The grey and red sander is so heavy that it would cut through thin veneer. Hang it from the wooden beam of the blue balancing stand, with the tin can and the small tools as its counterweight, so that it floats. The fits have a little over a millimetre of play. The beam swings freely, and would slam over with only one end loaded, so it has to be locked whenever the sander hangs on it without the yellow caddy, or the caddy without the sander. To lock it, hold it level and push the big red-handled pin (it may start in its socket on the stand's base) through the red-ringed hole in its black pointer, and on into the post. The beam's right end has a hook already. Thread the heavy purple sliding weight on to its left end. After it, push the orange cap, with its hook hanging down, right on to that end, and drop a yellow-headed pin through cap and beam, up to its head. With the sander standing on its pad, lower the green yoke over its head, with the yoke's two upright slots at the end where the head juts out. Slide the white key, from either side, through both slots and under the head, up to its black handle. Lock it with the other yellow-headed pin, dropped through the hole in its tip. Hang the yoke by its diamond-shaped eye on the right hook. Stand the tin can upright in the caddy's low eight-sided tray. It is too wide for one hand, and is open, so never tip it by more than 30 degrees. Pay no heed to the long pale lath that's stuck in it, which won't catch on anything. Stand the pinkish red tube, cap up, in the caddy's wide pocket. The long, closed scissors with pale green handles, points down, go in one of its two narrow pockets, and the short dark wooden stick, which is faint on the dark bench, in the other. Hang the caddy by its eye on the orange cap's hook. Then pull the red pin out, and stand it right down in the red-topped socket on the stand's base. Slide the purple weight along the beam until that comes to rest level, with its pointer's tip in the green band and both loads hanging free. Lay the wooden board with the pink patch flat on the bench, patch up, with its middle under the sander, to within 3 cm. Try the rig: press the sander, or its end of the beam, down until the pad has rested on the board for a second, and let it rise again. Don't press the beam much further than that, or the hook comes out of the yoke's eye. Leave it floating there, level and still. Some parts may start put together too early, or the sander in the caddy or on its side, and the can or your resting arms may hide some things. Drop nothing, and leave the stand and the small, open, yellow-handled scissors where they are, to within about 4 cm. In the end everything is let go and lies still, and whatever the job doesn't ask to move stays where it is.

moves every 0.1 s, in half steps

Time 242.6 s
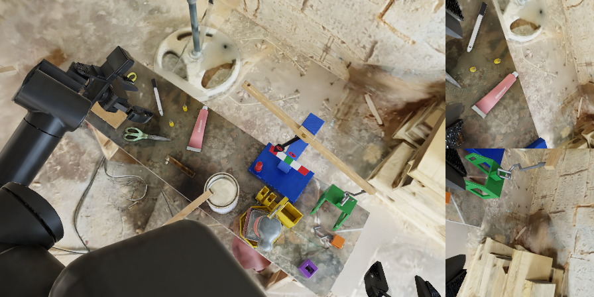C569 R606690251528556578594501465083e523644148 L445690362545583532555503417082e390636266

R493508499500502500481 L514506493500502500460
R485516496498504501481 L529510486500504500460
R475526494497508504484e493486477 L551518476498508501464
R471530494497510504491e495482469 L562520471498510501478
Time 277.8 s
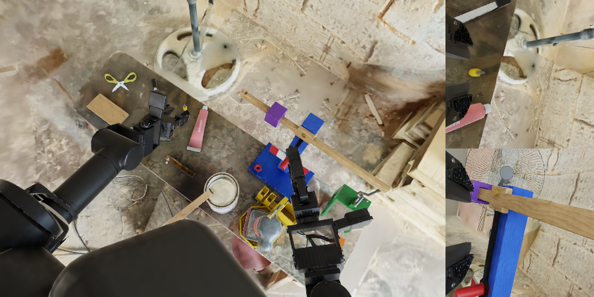C569 R544674315491515598525596487056e582632180 L460731378525564572595500468032e409647265

R528564452481500478500
R527558454482500480500
R527558454482500480500
R529560453481500478500
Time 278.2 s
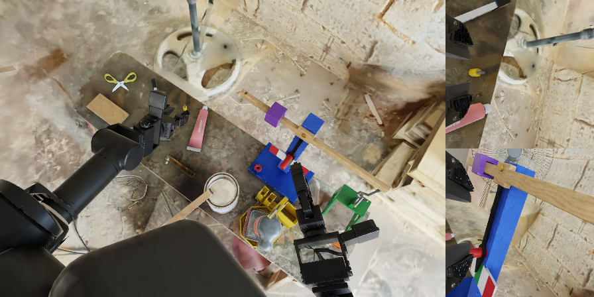C569 R550683307494527596539589478056e585629176 L460731378525564572595500468032e409647265

R529558453482500480500
R529558453482500480500e501492473
R534562449481500478500e499494474
R532562450482502480500
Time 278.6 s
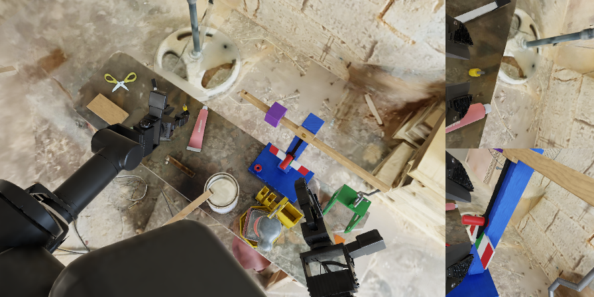C569 R556692299499536593553579470056e586626172 L460731378525564572595500468032e409647265

R532562450482502480500
R531564448481502478500
R532562450481502478500
R529560449482500480500
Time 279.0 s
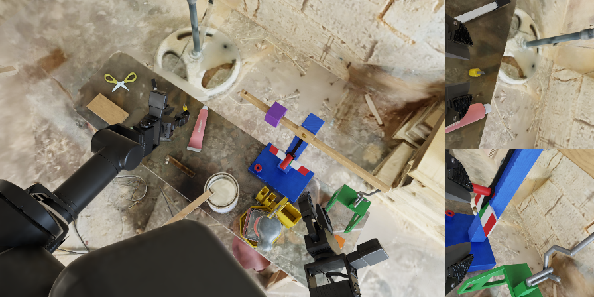C569 R562700292505544590563569463056e587625169 L460731378525564572595500468032e409647265

R534562445481500478500
R533562447481502478500
R530562446482502480500
R531564444481500478500
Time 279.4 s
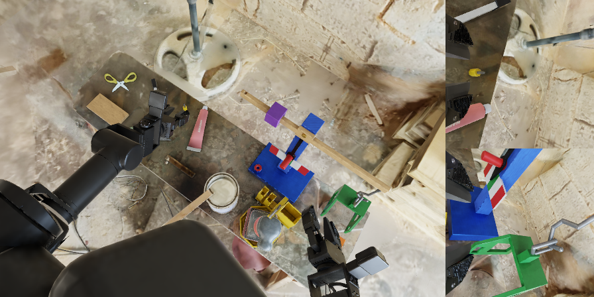C569 R569709283513552585573552457056e587624168 L460731378525564572595500468032e409647265

R532560445481502478500
R532560445481502478500e491506486
R533562443481500478500e489508485
R532558445482502480500
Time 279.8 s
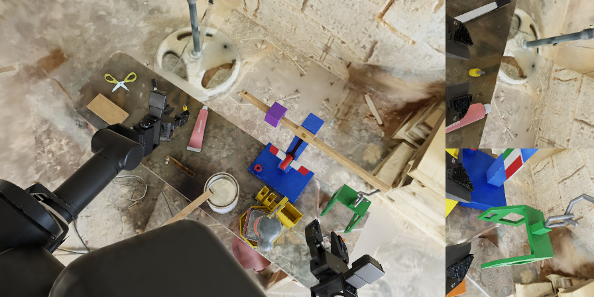C569 R576719274522557579580535452056e586625166 L460731378525564572595500468032e409647265

R533556447482502480500
R532560445481502478500
R530558446481502478500
R524550451485500483500
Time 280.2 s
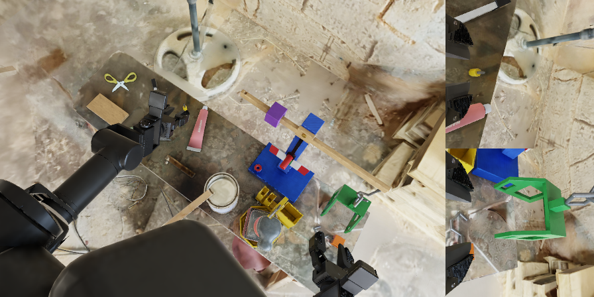C569 R582727267531560573584518449056e584627166 L460731378525564572595500468032e409647265

R520542458487500486500
R519538460488502488500
R512532468489502490500
R511528471491502491500
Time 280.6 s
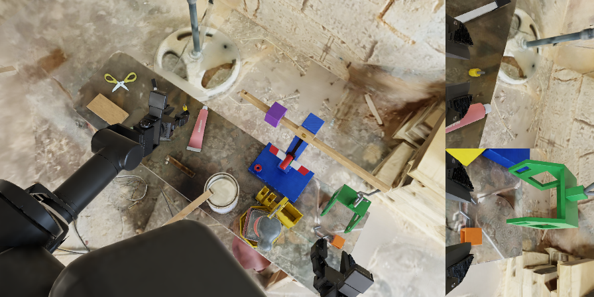C569 R585732262536562570585509449056e583628167 L460731378525564572595500468032e409647265

R507522477493500494500
R507522477493502494500
R507520477493502494500
R507520477493502494500
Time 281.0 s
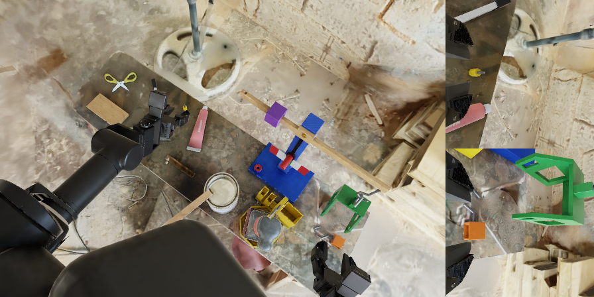C569 R587734261538562569585505448056e583629167 L460731378525564572595500468032e409647265

R508522474493500494500
R505520478494500496500
R502516481495502498500
R500512485
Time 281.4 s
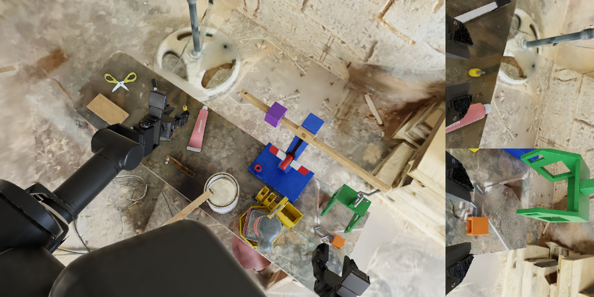C569 R588735259539562568586502448056e582629167 L460731378525564572595500468032e409647265

R500510485
R500510487
R500510487
R500510487
R500510487
R500510487
R499508489
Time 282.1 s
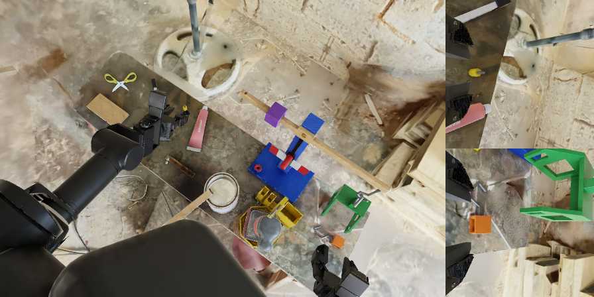C569 R588736258540562567585501448056e582629167 L460731378525564572595500468032e409647265

R499504494
R500502496
hold
hold
R506514508 L505510511500500500490
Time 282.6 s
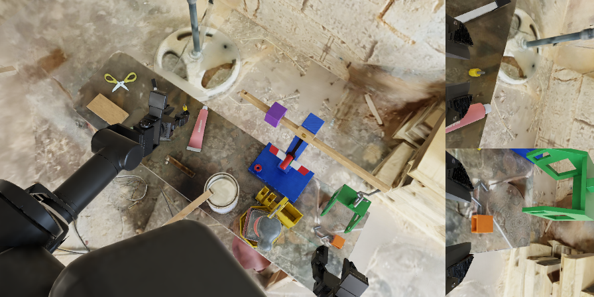C569 R587736258540563567585501448056e582629167 L460731378525564572595500468032e409647265

R514526516497502499500 L511520524498500501490
R516526521 L516520530500500500492
R519518522 L517514527
R517514518 L514514520
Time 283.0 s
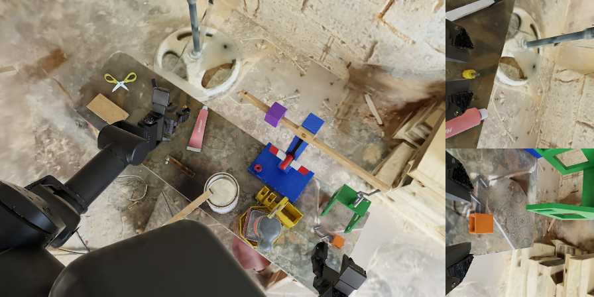C569 R590742261541564566585500447056e580633171 L461736383524565572595500468022e415648270

R514510516 L512512516
R510506511 L510506511
R507504510 L509506509
R507504510 L510506507
